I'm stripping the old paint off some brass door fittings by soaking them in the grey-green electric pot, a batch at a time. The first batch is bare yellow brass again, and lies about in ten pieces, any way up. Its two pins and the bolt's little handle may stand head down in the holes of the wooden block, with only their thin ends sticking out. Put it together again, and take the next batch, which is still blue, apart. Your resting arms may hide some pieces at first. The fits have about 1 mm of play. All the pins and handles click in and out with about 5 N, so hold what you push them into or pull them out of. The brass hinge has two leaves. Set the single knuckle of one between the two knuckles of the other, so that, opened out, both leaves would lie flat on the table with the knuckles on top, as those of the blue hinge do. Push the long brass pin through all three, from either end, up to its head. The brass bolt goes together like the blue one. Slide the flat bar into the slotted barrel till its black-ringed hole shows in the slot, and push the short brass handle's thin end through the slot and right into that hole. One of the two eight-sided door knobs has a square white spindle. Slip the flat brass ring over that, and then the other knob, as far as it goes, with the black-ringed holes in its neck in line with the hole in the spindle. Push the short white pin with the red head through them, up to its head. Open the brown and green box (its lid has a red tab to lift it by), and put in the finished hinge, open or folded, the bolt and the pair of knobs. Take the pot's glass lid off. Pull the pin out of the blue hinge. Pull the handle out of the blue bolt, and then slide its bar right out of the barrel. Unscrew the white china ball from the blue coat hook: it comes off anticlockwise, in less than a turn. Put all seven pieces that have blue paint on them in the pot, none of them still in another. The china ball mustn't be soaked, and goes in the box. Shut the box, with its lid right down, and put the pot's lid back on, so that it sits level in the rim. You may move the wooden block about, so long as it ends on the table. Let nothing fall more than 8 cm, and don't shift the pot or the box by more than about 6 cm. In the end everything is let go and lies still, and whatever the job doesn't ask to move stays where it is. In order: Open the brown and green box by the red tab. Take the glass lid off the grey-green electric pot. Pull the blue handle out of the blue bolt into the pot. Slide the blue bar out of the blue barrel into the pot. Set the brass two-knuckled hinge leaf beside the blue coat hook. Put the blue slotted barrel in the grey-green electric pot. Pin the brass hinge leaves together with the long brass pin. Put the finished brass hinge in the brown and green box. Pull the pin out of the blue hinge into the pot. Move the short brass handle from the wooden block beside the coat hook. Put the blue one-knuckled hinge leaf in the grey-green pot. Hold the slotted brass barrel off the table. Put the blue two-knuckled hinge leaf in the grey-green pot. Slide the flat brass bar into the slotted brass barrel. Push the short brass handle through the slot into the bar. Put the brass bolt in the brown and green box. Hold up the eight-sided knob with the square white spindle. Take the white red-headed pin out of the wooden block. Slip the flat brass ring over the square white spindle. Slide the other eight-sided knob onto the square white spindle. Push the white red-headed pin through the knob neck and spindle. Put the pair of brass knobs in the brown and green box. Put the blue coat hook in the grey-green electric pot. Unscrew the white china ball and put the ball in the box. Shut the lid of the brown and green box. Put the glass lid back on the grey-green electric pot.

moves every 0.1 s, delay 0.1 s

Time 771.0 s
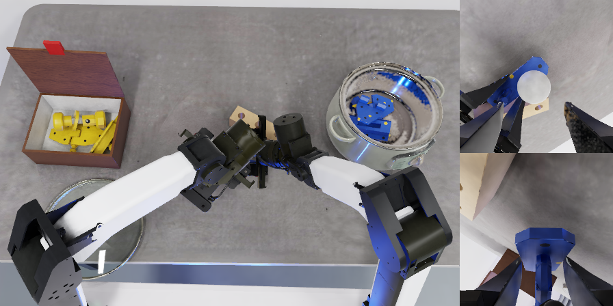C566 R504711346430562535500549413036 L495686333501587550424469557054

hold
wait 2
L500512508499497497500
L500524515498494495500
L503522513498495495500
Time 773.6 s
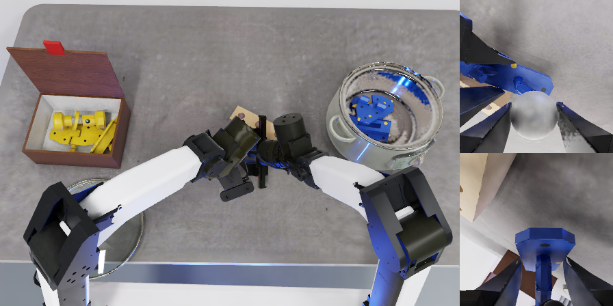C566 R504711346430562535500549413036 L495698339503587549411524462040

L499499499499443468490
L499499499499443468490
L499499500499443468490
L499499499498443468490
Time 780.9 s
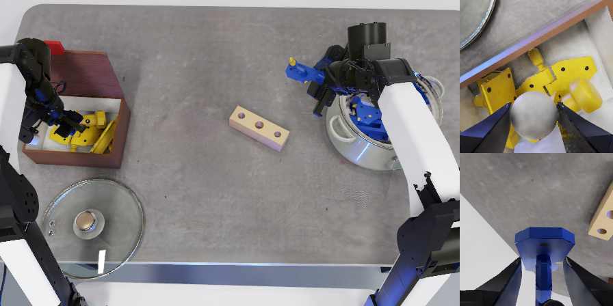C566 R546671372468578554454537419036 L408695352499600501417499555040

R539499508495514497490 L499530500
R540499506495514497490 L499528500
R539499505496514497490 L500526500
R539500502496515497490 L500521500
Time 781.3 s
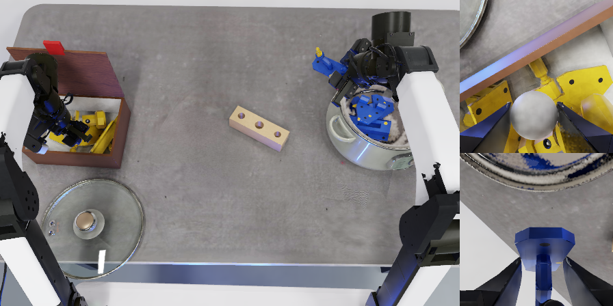C566 R561670375479582554442534426036 L407705352499600500417499556040

R540499501495515497490 L500516500
R541499501495515497490 L501513500
R541499498495514496490 L501510499
R540500496495514497490 L501507498
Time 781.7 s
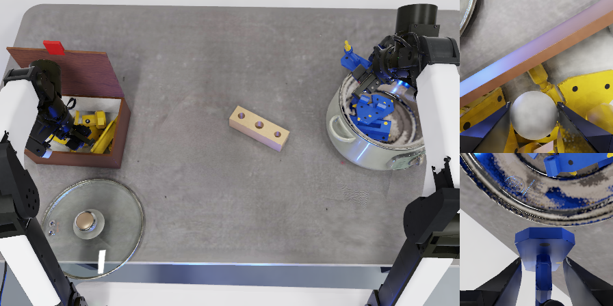C566 R575669376492585553431533436036 L407710352499600501417499555040

R540499495495515497490 L501504498
R541500493495515497490 L501504498499500498514
R540500491495515497490 L501503498499500498512
R539500491495514497490 L501503498499500498510
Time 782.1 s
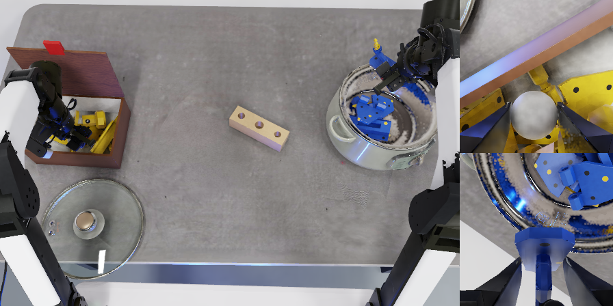C566 R588669375502587549422533446036 L407710352499600501417499555040

R538506490494514497490 L501503498
R537512488492514497490 L501503498
R527511490493510498490 L500501499
R516520492492506499490
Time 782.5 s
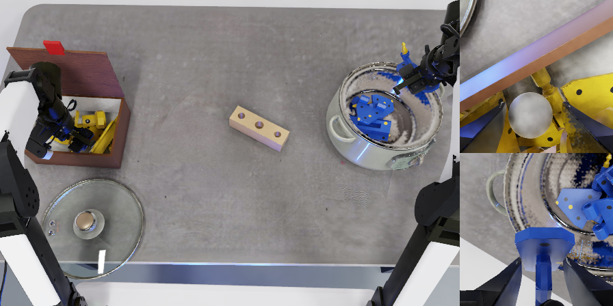C566 R603671372514590541415532459036 L407711352501600500417501555050

R509531495491504500490
R507530496492503500490
R505533496493502500490
R504532497494501500490
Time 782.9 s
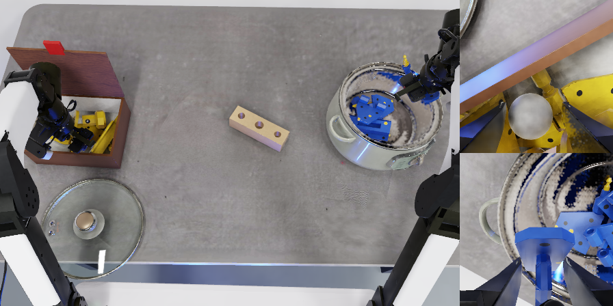C566 R606680370514593533413528460036 L407711351501600500417501555050

R502532498495501500490
R502520498496501500490
R502516499
R502517498
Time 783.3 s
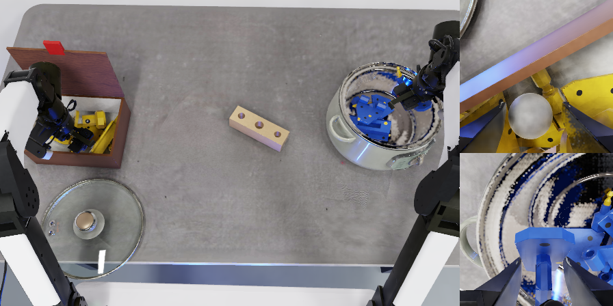C566 R607689370514595528412525459036 L407711352501600500417501555050

R501518497
R501514497
R501509499
R501505498
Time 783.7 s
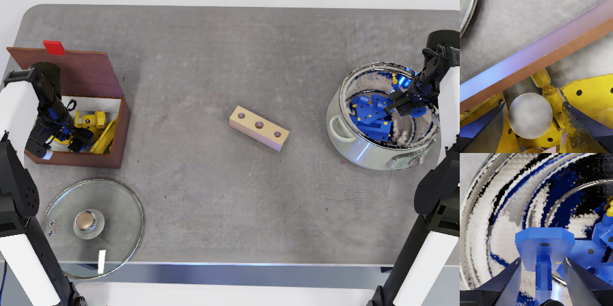C566 R607695370513595528412524459036 L407711352501600500417501555050

R501506497
R501508496
R500510496
R500511495
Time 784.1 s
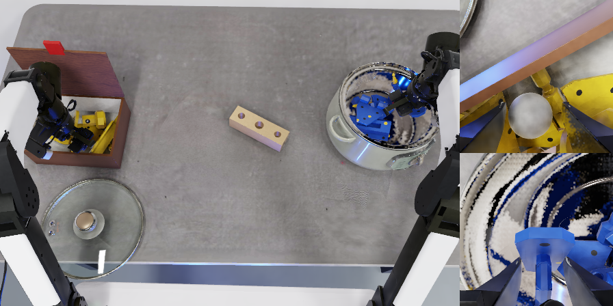C566 R607696371514594530412526460036 L407711352501600500417501555050

R499509494497500500490
R499507494497500500490
R498507493496500500514
R498506493496500500512
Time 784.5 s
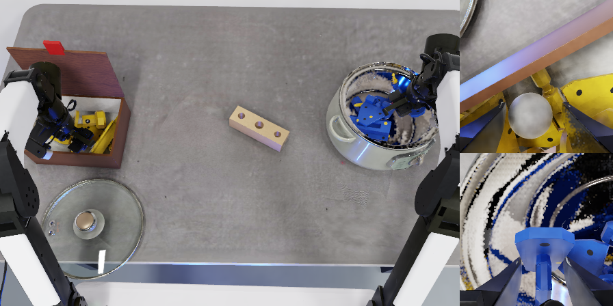C566 R608697372515594531412527460036 L407711352501600500417501555050

R498506492496500500510
R499506494496500500500
R500504496
R500502498
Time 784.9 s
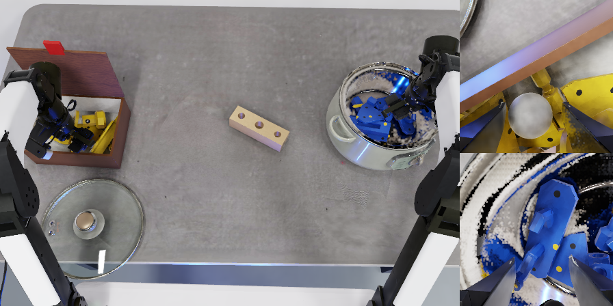C566 R607698370514595529412525459046 L407711352501600500417501555050

hold
hold
hold
hold
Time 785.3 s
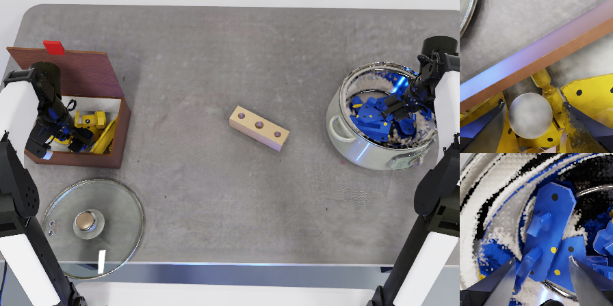C566 R607699370514595527412525459046 L407711352501600500417501555050

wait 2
L500489500
L500477500
L499468500500502501500
L499463499501504501500
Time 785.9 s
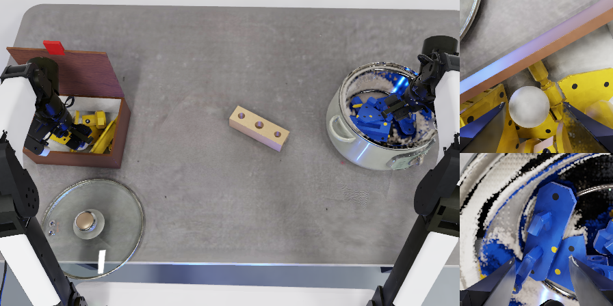C566 R607699370514595527412525459046 L407706352501600500417501556050

L496473501503509502500
L494484503504513503500
L492494506505516504505
L490498509506518505505
